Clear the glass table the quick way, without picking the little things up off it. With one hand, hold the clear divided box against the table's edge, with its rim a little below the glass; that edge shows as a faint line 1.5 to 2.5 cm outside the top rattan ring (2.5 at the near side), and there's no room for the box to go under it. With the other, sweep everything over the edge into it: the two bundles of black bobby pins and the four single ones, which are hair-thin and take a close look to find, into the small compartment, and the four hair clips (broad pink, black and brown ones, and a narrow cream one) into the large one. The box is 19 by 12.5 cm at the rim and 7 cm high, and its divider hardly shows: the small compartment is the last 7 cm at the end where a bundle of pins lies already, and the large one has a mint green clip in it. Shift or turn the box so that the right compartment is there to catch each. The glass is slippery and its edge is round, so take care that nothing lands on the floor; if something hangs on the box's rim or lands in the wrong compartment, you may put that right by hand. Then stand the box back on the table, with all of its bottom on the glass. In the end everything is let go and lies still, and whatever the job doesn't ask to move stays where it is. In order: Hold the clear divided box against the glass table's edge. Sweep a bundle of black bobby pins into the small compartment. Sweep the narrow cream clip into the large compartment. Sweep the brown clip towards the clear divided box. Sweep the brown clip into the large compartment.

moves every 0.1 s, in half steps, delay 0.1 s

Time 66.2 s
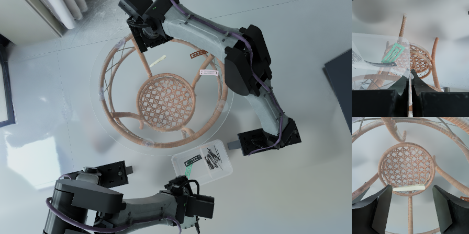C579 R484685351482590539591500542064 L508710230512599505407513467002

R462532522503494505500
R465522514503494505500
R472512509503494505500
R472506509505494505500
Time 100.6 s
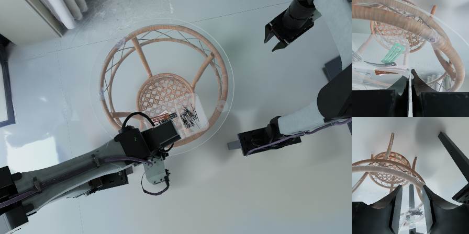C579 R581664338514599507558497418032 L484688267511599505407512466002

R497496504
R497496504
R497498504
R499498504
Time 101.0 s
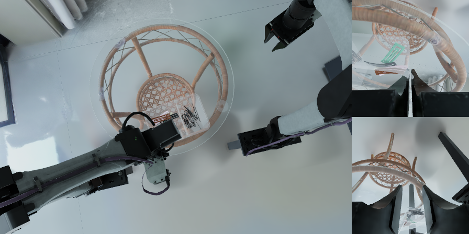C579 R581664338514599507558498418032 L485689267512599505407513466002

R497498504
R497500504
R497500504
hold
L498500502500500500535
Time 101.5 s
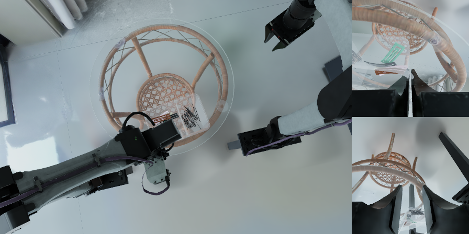C579 R581664338514599508558498418032 L485689267512599505407513466002

L498500502500500500535
L498500500500500500526
L494500497
L495500495
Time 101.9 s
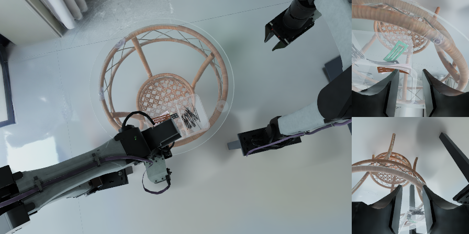C579 R581664338514599508558499418032 L486689268513599505407514466036

L495500495
L494500497
L489478494499500504500
L481456491499500506500
L477430490
L479406492500500502500
L470404497501492504500
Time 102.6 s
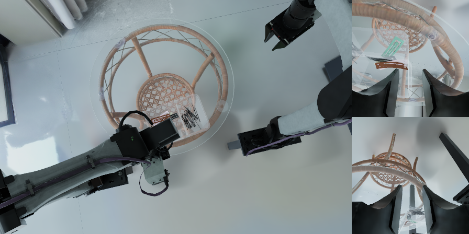C579 R581664338514599508558499418032 L485682267513599505407514466036

L454414496501484508500
L416438491498466514500
L386454490495450517500
L351466484492430523500
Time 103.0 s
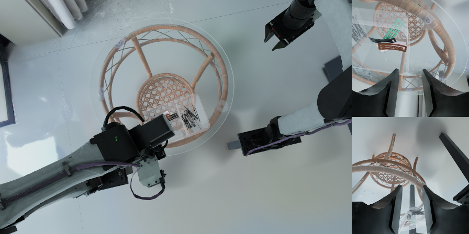C579 R581664338514599508558499418032 L479672267512599506410514459036

L331474478488420524500
L335470481488420520500
L347464483489424516500
L371468481487438514500
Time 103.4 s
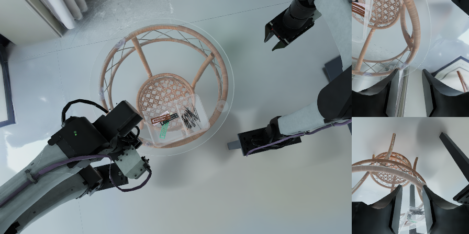C579 R581664338514599508558499418032 L457667267506600506432508427036

L393472483488448510500
L429484489491464506500
L454496496493474505500
L476496496495488503500
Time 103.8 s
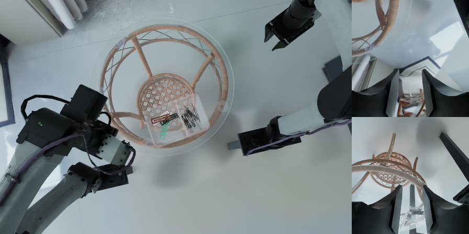C579 R581664338514599508558499418032 L441665267501600502458502409036

L487496496495496503500
L493496495
L495496495
L495496493
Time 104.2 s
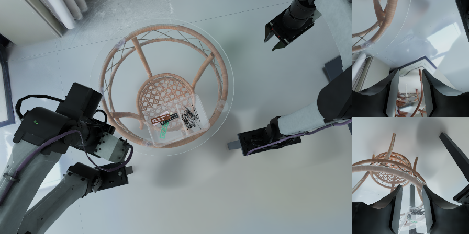C579 R581664338514599508558499418032 L440665267501600502461502408036

L495496493
L495496493
L495496495
L496496497
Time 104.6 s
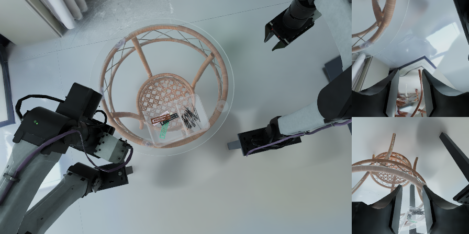C579 R581664338514599508558499418032 L440665266500600501461501408036

L498494500
L498496502
L499496504
hold
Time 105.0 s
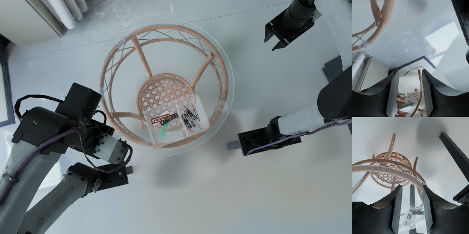C579 R581664338514599508558499418032 L439665266500600500461500408036

hold
hold
hold
hold
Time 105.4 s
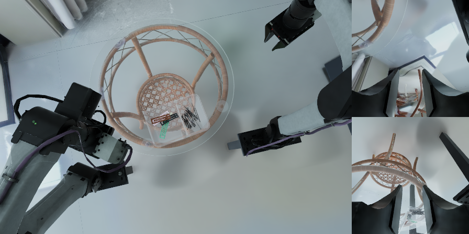C579 R581664338514599508558499418032 L439664266500600501461501408036

hold
hold
hold
hold
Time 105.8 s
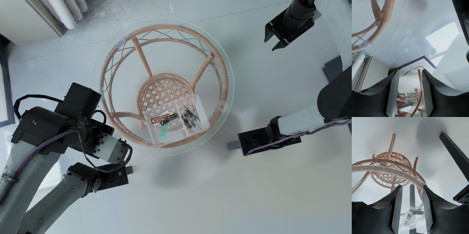C579 R581664338514599508558499418032 L439664266500600501461501408036

hold
hold
hold
hold
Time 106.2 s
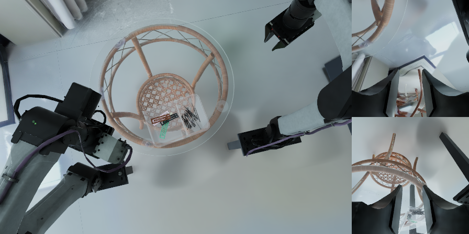C579 R581664338514599508558499418032 L439664266500600501461501408036

hold
hold
hold
hold
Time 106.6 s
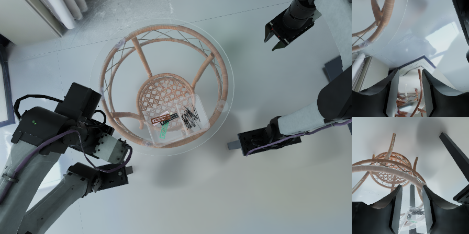C579 R581664338514599508558499418032 L439664266500600501461501408036

done
